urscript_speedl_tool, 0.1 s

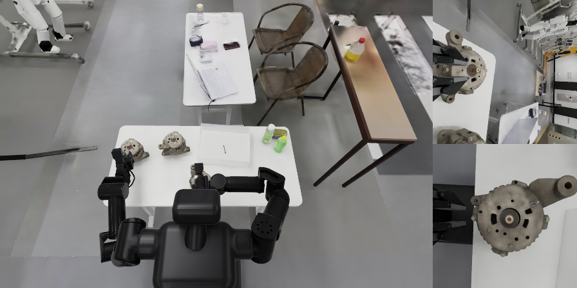R -53 1287 402, 0 100 6, 100 0 6, 19. L -476 1226 618, -18 47 86, 98 1 20, 19. Camera 1430, 2 87 49, 100 -3 0

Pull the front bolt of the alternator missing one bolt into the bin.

speedl(in_tool([-0.003, -0.002, -0.001, 0.00, 0.00, 0.00]), a=5) # right
rq_move(209) # right
speedl(in_tool([0.000, 0.000, 0.000, 0.00, 0.00, 0.00]), a=5) # left
rq_move(209) # left
